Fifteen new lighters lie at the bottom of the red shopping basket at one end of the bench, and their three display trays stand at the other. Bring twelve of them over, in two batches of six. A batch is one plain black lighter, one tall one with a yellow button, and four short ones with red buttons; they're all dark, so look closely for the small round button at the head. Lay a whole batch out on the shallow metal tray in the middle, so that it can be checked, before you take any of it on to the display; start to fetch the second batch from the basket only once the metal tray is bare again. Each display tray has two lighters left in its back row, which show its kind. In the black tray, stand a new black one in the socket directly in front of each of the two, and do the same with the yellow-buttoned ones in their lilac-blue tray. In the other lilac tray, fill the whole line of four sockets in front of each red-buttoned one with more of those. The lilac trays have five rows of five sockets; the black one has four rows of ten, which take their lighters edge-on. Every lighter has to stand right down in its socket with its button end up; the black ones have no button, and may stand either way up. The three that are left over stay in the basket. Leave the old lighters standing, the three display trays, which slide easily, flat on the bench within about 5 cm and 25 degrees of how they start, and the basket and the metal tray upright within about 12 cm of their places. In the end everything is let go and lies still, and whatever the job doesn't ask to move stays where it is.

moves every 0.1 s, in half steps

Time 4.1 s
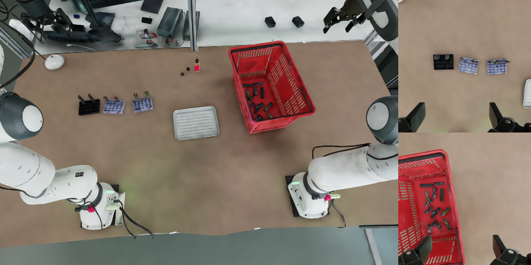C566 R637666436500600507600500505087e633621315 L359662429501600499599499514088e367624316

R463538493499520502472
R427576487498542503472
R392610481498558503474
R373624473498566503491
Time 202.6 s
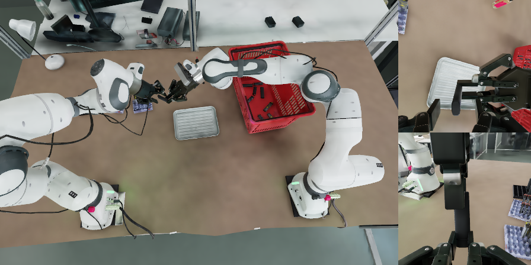C566 R456737402422550462457501590020e611675376 L453725397546586521578450537052e372620290

hold
hold
hold
hold
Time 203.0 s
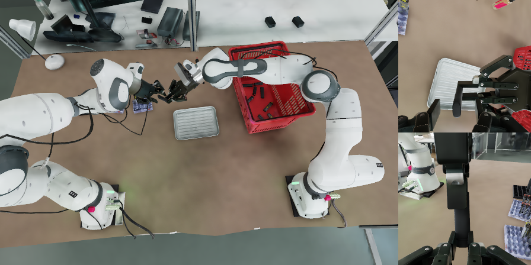C566 R456737402422550462457500590020e611675376 L452725398546586521578450537052e372620290

hold
L501500498500500500460
R501498498 L499498497500500500460
L499498497500500500460
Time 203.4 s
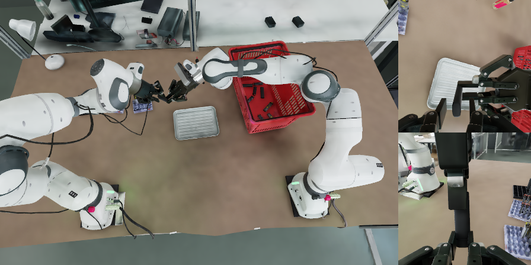C566 R456737402422550462457500590020e611675376 L453725398546586521578450537027e372620290

R501500498 L499498497500500500465
L499498497500500500481
R501498498 L499498497500500500490
L499498497500500500490
R501500498 L499498497500500500490
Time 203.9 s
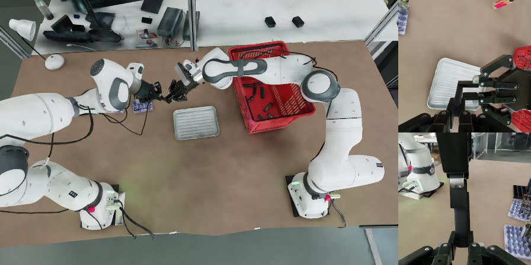C566 R456737402422550462457500590020e611675376 L452725398546586521578450537010e372620290

R501500498500500500514
R501500498500500500512
R517490507500500500512 L451512505500502504490
R532480513500500500505 L403524515501506510490
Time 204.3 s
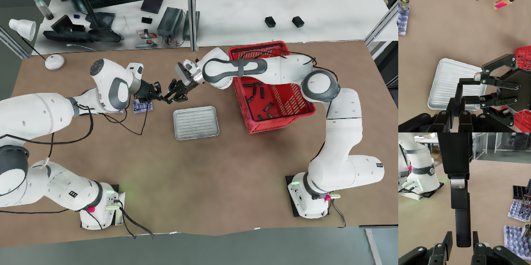C566 R457736402422550462457500590032e611674375 L451726398545587521578450537010e372620291

R547466510506506476515 L356536521502508513490
R557458500515510451515 L331540521503508515490
R567450487522514428514 L325540515505508516490
R570446484528518413500 L329536508504510518490
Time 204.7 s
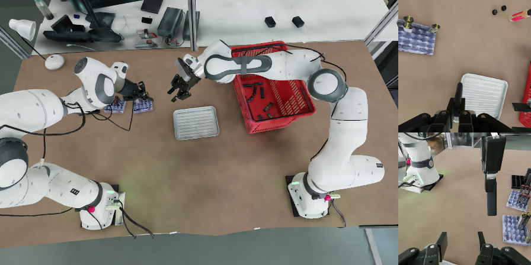C566 R461731403428560465459503591047e612666372 L431732404542589520582453534010e370620291

R574444491533524408500 L331534505504512518490
R574442502534526409500 L332534505504512518490
R576444512532526413500 L332534505504512518490
R573446520531526414500 L332536505504512518490
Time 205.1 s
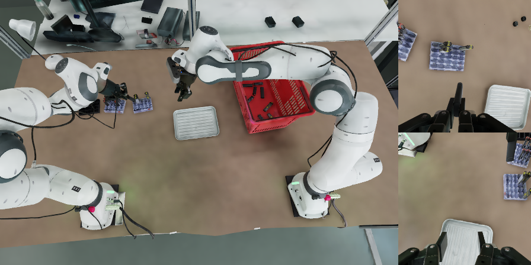C566 R473722398465592484469505595047e602647354 L403738408536591521587459529010e367620292

R575452526529526422500 L333540508502512517490
R576456528527526426500 L336544512501512519490
R602458534520522452500 L335550516500510521490
R626456540513516473500 L335554521500510521490
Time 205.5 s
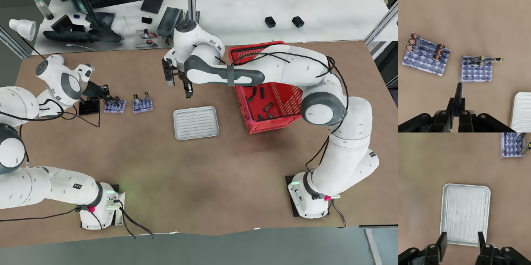C566 R485716399495600497478502597047e595645346 L379742409531592522590464525010e365620294

R657468550508512486500 L334556527500512521490
R689476555506510490500 L331556532499512522490
R699484541502506492500 L332558535499512522490
R695492532 L336558535496512523490
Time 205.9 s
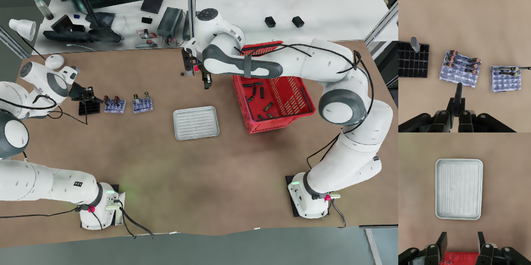C566 R509712409500600498482502598047e607636342 L355748412526594523593470520010e364621302

R689496527 L355566539497512521490
R683498524 L371576543497510521490
R679496524 L404586545497508517490
R677494527 L431592551499504511490
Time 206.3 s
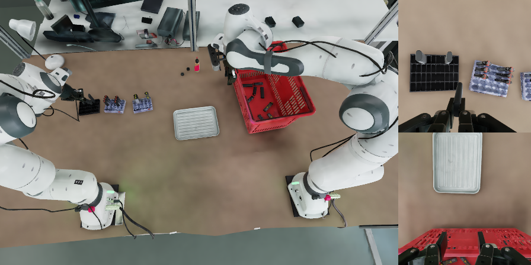C566 R532713415501600498482502598047e617628333 L339755416520595522596476516010e363623313

R675490531 L457588549498502508490
R674488532 L469582547499502506490
R668488531 L478566540499500506490
R663486531 L482550533
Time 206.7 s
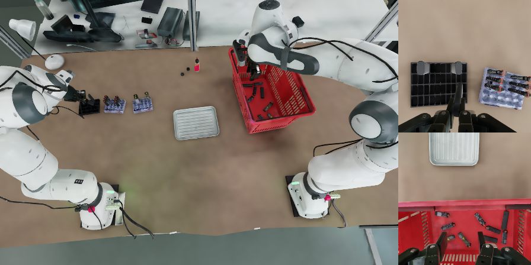C566 R563714422502600498482502598047e622623323 L336767422520596520596477515010e363629326

R649490528 L483532523
R636494527504500505500 L484518516
R615502523504500505500 L485512510
R599510520 L487508507
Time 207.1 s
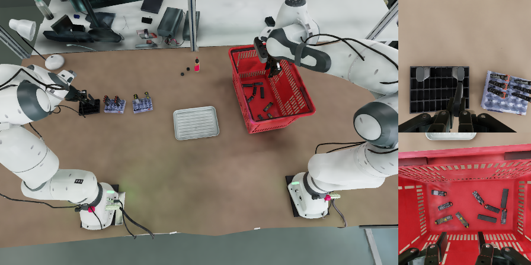C566 R585716427502600498482502598047e625622319 L335769423519596520596477515010e363630329

R572520515 L488510505
R551526510 L488510505
R529524505 L489510503
R512522502 L492508502
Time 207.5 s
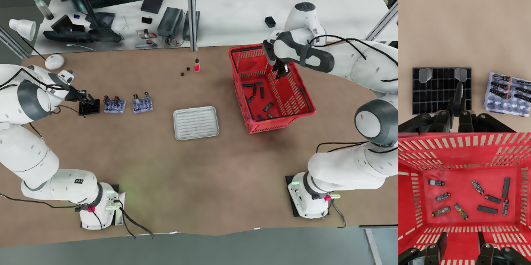C566 R593721428501600498483502598047e626622319 L334769424518596521596478515010e363630330

R503508502 L496506503
R498498503
R497490505
R496486507
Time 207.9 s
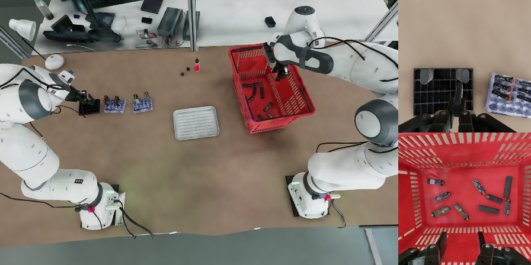C566 R594724428501600499483502598047e626622319 L333770424517596521597479515010e363631331

R496484507
R497486505
R495486504
R495488502
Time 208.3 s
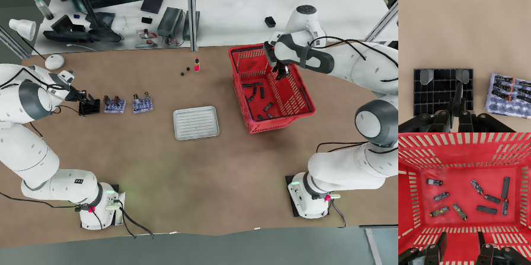C566 R594723429500600500482500598047e626622318 L333770424517596521597479515010e363631331

R496492500
R497496498
hold
hold
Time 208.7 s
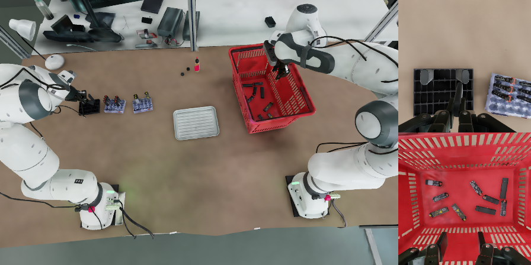C566 R594722429500600501482499598047e626622318 L333770424517596521597479515010e363631331

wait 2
L501502503
L500506504
L501508507
L498510508
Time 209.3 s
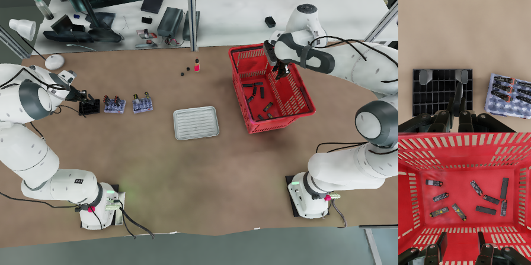C566 R594722429500600500482500598047e626622318 L334770424518596521597479516010e364631331

L498512508
L495512509
L495512509
L495512509
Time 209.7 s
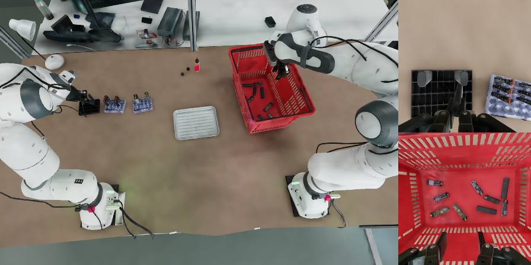C566 R594722428500600500482500598047e626622318 L334771425518596521596479516010e364632332

L493512508
L493512508
L493512505
L493510505
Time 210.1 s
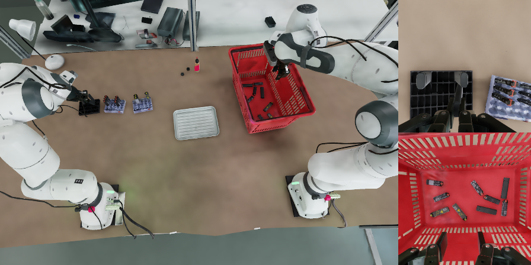C566 R594722428500600500482500598047e626622318 L334772425518596521596479515010e364632333

L493508505
L493506505
L493506505
L494506503
L495506504
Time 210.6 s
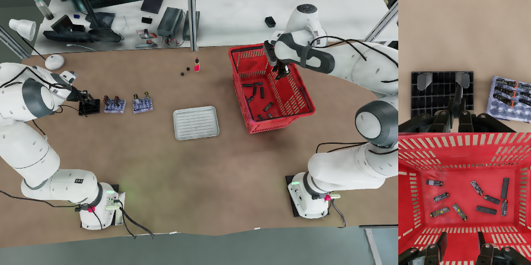C566 R594722429500600500482500598047e626622318 L333773426518596521597479515010e363633334

L496504503
hold
hold
hold
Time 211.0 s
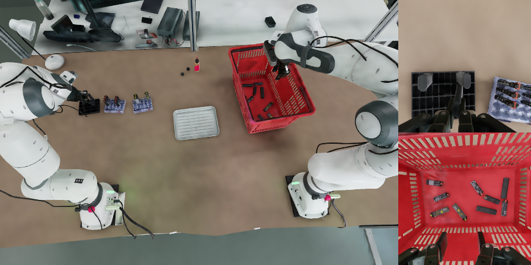C566 R594722429500600500482500598047e626622318 L333773426517596521597479515010e363633334

hold
hold
R506554497500486500486 L501498498
R515606490500472500486 L500496496500496500490
R521654487500462500487 L500496496
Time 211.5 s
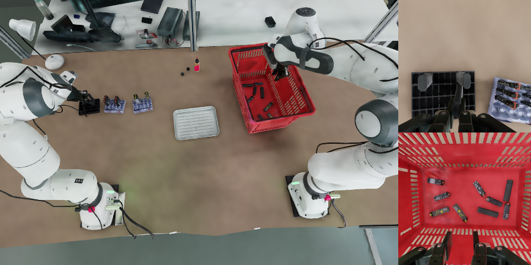C566 R594728427499600499475501597034e626622320 L333773426517596521597479516010e363633334

R527684485503456499500 L499496493
R533688486504454497500 L500496491
R535684487504452497500 L500496488
R532666488504452497500 L501498487
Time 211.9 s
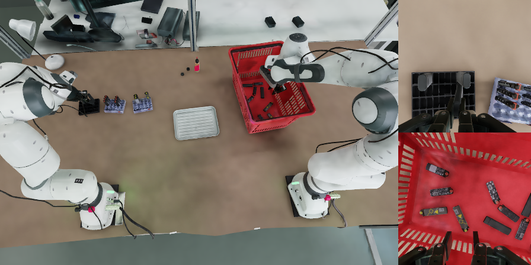C566 R598755424499600498455502589034e629625330 L333773426517596521597479516010e363633334

R530652491504452497500 L500498484
R524632493505450498500 L500500484
R519618495505450498500 L501502482
R514600496504458500500 L503502483
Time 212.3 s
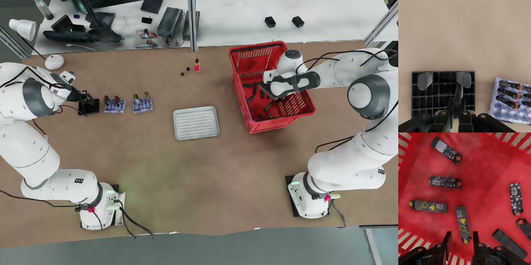C566 R601775423500600497436502577034e632630342 L332773426517596521596479517010e363633334

R508584498504468500500 L503502483497500501490
R503564499506480501500 L504502484496500503490
R499548502506486501500 L504504484494502503490
R496530503506490501500 L506504485492502507490
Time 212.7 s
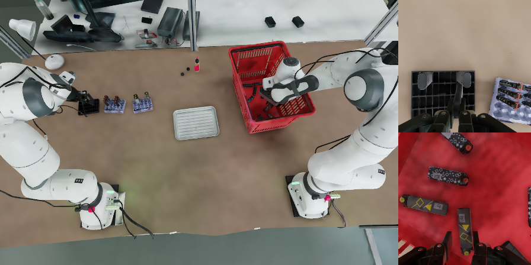C566 R603785422500600497430502572034e634634348 L332774426517596521596479517010e363633334

R495516502507492499500 L508504486489502508490
R494506503507492499500 L508506486488502509490
R494502503507494499500 L507506488485500510490
R494502503505494498500 L507508488485500510490
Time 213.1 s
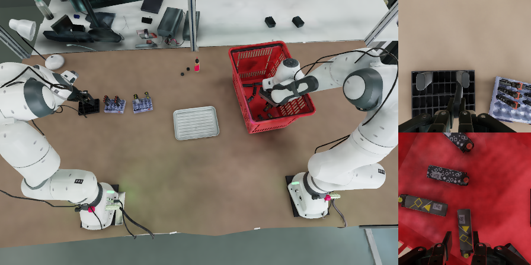C566 R603786422500600498430502571034e634635349 L333774426515597519597482516010e364633334

R494502503505494498500 L506508490485500510490
R495504502504496500500 L503508490486500508490
R497504498 L499504490490500506490
R498504495 L497502489491500504490
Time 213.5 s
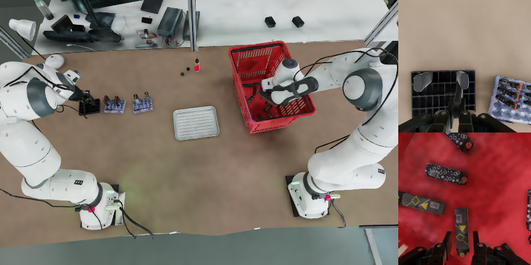C566 R602786423500600500428500569034e634635349 L334774426513598516598485516010e365633335

R501504494 L495502488491498504490
R500502496 L495502488491498504490
L497502489492500502490
L499502493495500502490
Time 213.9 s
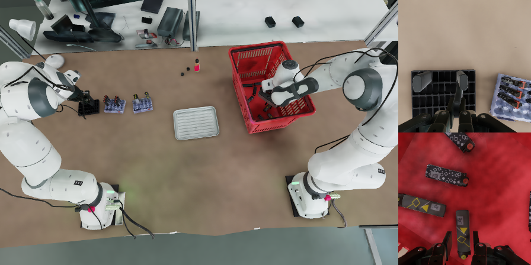C566 R602786422500600500428500569034e634635349 L333774425511598514598486517010e366633335

L500502496
L500502496
hold
hold
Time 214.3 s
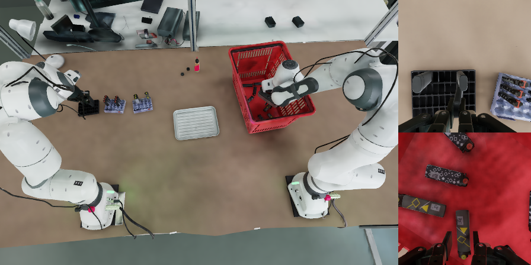C566 R602786422500600500428500569034e634635349 L333774425511599513598487517010e366633335

hold
R500502500 L500502500496500503490
R498506499500498500500 L501502503493500505490
R498510499 L503502506492500507490
R498514499 L505504512489500508490
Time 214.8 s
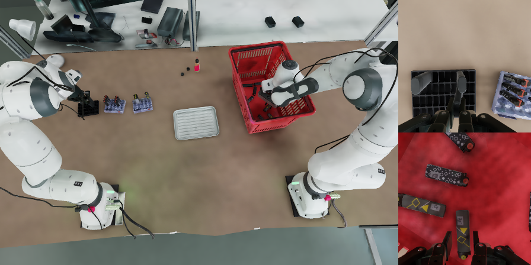C566 R602787422500600500428500569034e634635350 L334775424509599509598490517010e367634336

R498514499 L507504513488500509490
R500514500 L507504516487500511490
R500514500 L506504517490500510490
R499512502 L506504517491502509490
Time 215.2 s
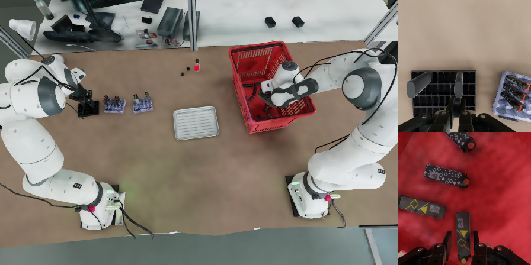C566 R602788422500600500428500569034e634636351 L335776425503600502598497518010e369636338

R499512502 L506502515492502507490
R499510502 L504500514494500506490
R498508503 L503500511
R498508503 L501500510
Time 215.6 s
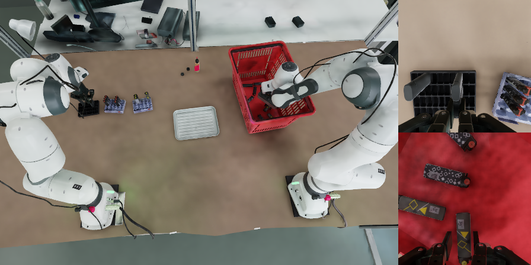C566 R602789422500600500428500569034e634637351 L335776426500600498598500518010e371637340

R498506503 L502500508500500500514
R498504503 L501500507500502500512
R498504503 L501500507500502500512
R498504503 L501498507
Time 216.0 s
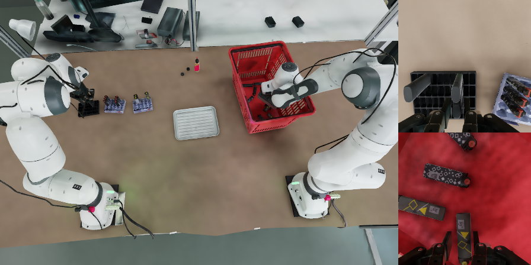C566 R602790422500600500428500569034e634637351 L335776426500600498598501518022e371637341

R498502503 L502482505
R498502503 L503466504
R497500505500500500466 L502432501
R499500506500500500466 L504404497
